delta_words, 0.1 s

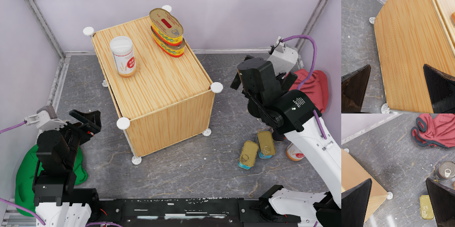R 230 607 452, 29 42 86, 91 16 -39, 84. L -290 707 395, -4 20 98, 82 -56 14, 84. Camera 961, -3 86 50, 100 3 0

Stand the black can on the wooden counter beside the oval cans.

R right 44 down 34 away 4 tipnear 5 cw 9 tipright 2 open 1 L right 0 tipaway 0
